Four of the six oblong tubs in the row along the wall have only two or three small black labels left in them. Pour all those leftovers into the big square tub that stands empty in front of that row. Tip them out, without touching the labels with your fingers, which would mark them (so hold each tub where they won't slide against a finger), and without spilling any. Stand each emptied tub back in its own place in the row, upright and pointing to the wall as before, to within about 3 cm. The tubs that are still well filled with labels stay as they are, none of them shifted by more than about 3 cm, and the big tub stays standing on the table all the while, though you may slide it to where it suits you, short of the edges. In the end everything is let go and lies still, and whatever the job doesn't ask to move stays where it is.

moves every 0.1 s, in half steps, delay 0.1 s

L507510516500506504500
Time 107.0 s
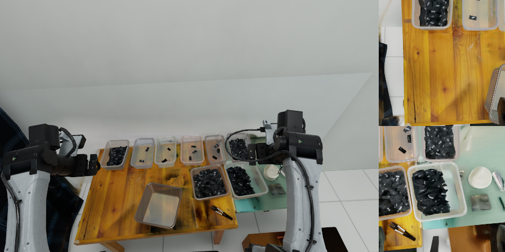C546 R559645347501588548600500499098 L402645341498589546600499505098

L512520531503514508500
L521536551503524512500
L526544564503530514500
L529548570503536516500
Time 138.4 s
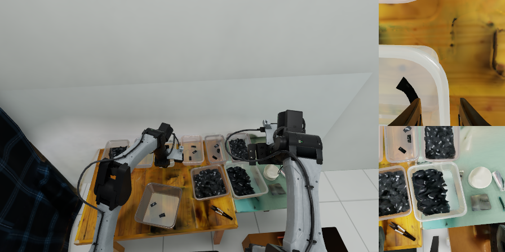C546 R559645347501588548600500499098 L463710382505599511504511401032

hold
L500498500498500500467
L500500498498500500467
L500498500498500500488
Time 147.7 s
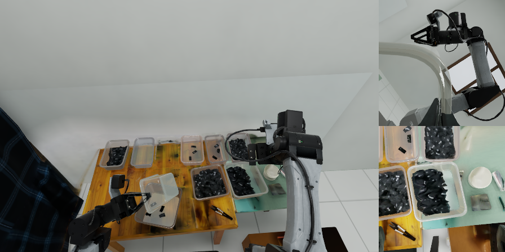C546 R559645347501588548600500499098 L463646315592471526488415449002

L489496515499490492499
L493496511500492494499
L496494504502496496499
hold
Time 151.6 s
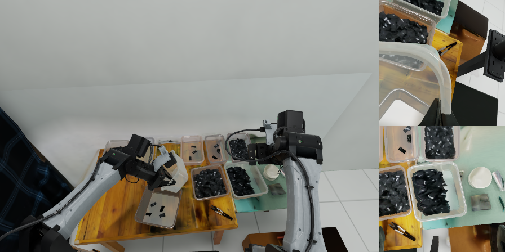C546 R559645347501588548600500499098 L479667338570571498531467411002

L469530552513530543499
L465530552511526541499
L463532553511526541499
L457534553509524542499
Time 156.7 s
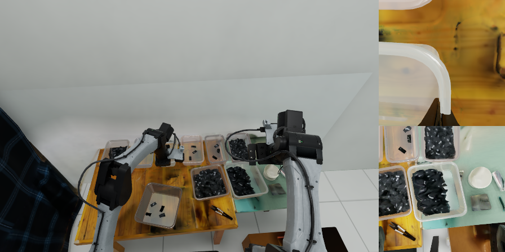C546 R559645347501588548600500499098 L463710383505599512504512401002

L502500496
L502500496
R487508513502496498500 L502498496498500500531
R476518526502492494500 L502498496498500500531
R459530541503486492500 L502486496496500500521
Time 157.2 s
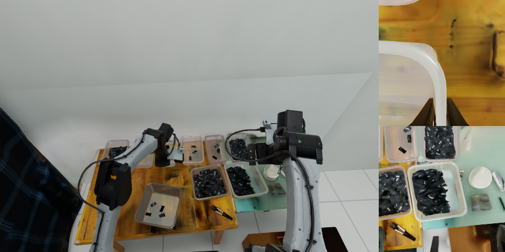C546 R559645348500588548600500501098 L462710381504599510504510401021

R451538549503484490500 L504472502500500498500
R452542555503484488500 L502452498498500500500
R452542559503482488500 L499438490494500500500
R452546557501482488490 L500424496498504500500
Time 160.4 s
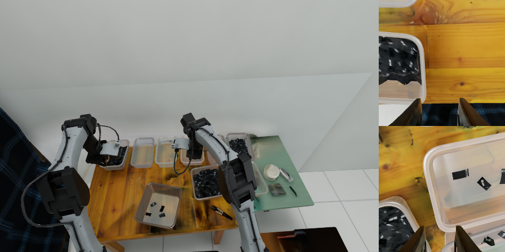C546 R498695383492598516515485598027 L398686372506600505505504400032

R494526494489476487500 L501478522514504499500
R494528494487474487500 L501480522514504499500
R497526490487480487500 L501480522514502501500
R503524486489486489500 L499480522514502501500
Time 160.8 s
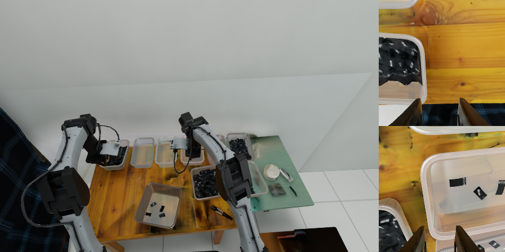C546 R496697386493599515505485599027 L398685372506600505504505400032

R507520480489490489500 L499482520512502501500
R507518482489492491500 L499484518512502501500
R507518482489494491500 L499492514508500501500
R507518482489496491500 L501498508
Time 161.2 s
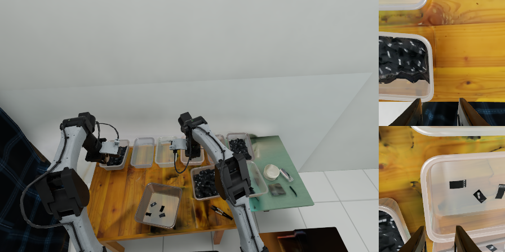C546 R496697385494599514502486599027 L398683374506599510503510401032

R505516486491496493500 L500504504
R503510490494498494500 L500504502
R502504496 L500504500
L502504498
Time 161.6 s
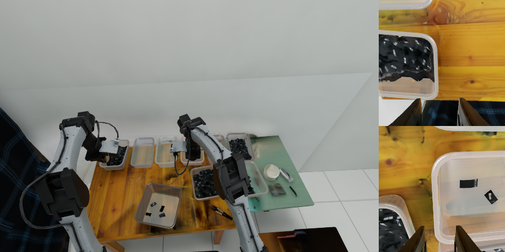C546 R496699383496599510500490600027 L398683375506599511503511401032

L502504498
L500504498
L500504498
L500504498
L502504498
L500504498
L500504498
L500504498
L500504498
L500504498
L500504498
L500504498
L500504498
L500504498
hold
L500504498
R499512508504500506500 L500504498
R499526516507498512500 L500504498
R497546516505498510500
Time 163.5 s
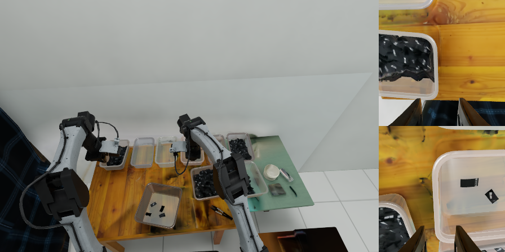C546 R496701383497599510500490600027 L398683374506599511504511401032

R493544516507498510500
R491532519509498511500
R493524515507500510500
R495520508503500508500
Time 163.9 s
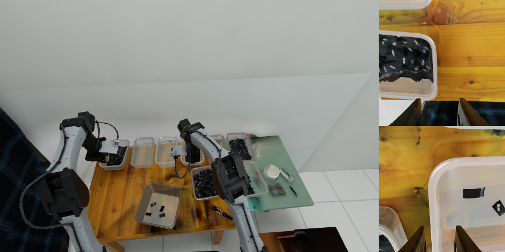C546 R496708384496599511499489599027 L398683374506599511504511401032

R496518506503500508500
R498524502498500506500
R500528498496500506500
R500528496496500504500
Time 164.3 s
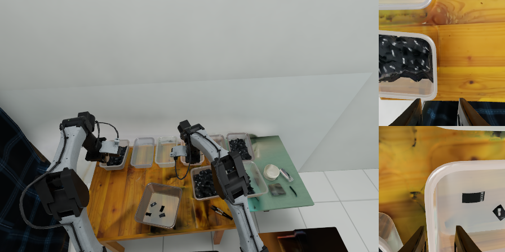C546 R496709385496599512499488599027 L398683374506599511504511401032

R502532496496500504500
R502536494494500504500
R502532494494500504500
R500526496496500504500
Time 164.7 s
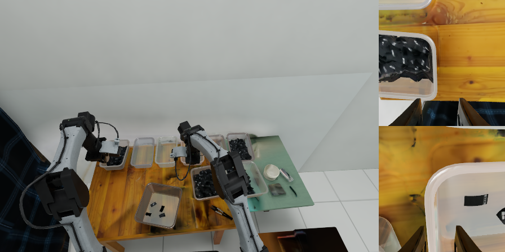C546 R496712385496599511499489599027 L398683374506599511504511401032

R502520496496500504500
R500516496496500506500
R502516494496500504500
R502516494496500504500
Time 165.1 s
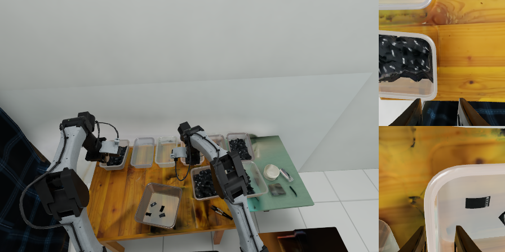C546 R496712385496599511499489599027 L398683374506599511504511401032

R500512496
R498504500
hold
hold
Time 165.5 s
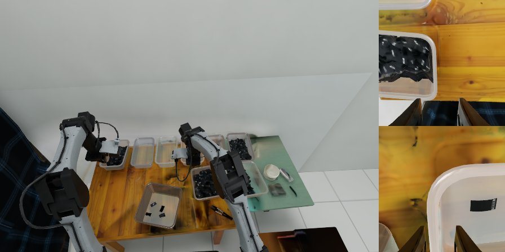C546 R496714384495599510500490600027 L398683374506599511504511401032

hold
hold
hold
R502502498500500500474
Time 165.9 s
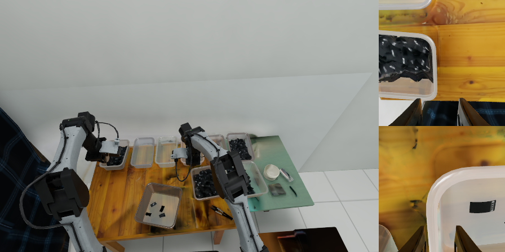C546 R496714384494599510500490600027 L398683374506599511504511401032

R502502498500500500474
R502500498500500500491
hold
hold
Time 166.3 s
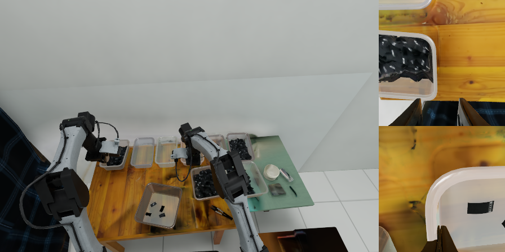C546 R495714385494599510499490599002 L398683374506599511504511401032

hold
R504488494498500498499
R505478488496500498499
R511462479492500497499
R514446471488500495499
R516424469485500493499
R512408475490500495499
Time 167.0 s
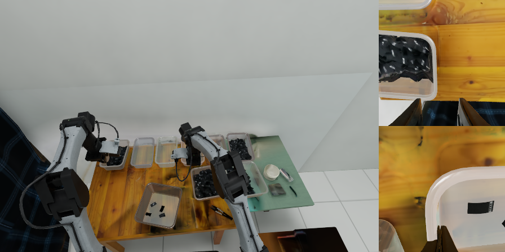C546 R496712383495600507499493600002 L398683374506599511504511401032

R503400492498500498499
R500406500502500500499
R498412506504500502499
R497420510506500502499
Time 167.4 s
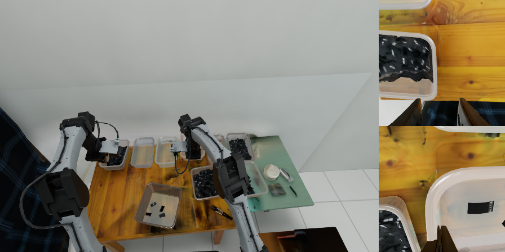C546 R496696385494599510499490599002 L398683374506599511504511401032

R500450502
R504474494
R507490487494500496499
R505494492
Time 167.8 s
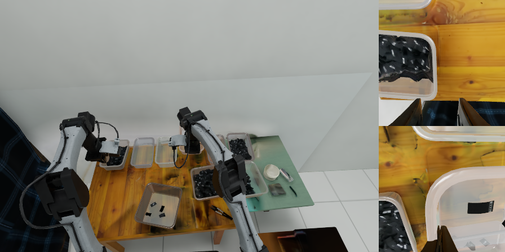C546 R495691385493599511499489599002 L398683374506599511504511401032

R502490496
R502486498
R500486500
R502492500
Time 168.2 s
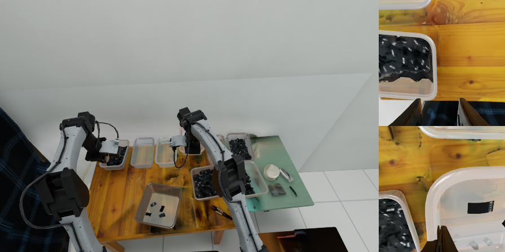C546 R495691385494599510499490599002 L398683374506599511504511401032

R500496500
hold
hold
hold
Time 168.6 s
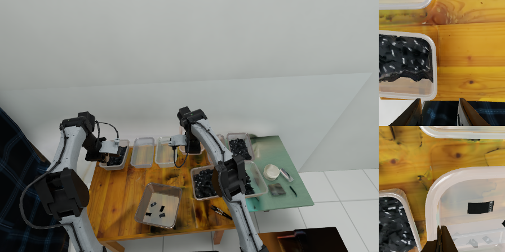C546 R495690385494599510499490600002 L398683374506599511504511401032

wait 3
R485488487499504508499
R470478472495508516499
R453468455490512529499
R440456444487518539499
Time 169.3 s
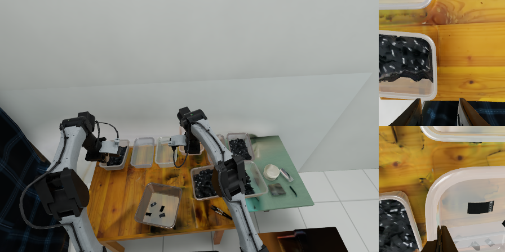C546 R494692383491599506501494600002 L398683374506599511504511401032

R428434437489522547499
R416414439493524553499
R416406437495524552499
R420410435493524551499
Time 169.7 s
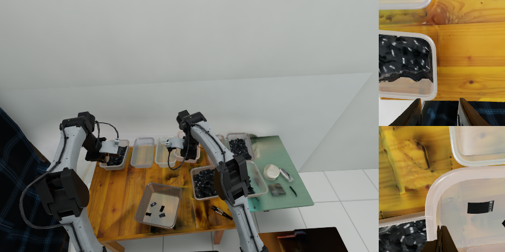C546 R486687373474597498511506599002 L398683374506599511504511401032

R423418433491522549499
R425422433491522549499
R426420435491520549499
R426416437491520549499
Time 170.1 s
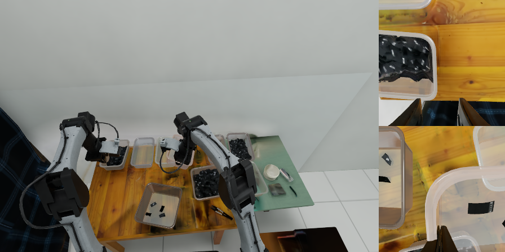C546 R478681362458591493520516597002 L398683374506599511504511401032

R424412439493520549499
R424412439493520551499
R424410439491520551499
R424406441491520553499
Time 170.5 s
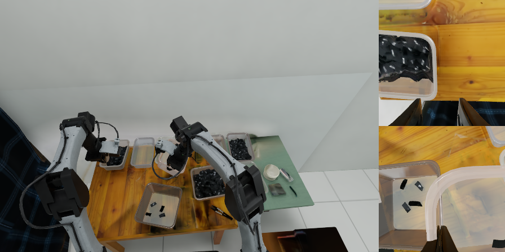C546 R469675353443582492525527593002 L398683374506599511504511401032

R426402445492520555499
R428400445492520557499
R428394447492520561499
R430388449492520563499
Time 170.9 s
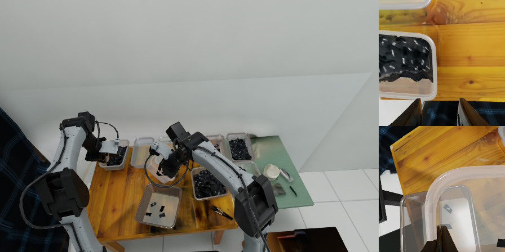C546 R460668344429570493529538588002 L398683374506599511504511401032

R434384448492520565499
R438380446492518567499
R448380443493518569499
R456380443493516571499
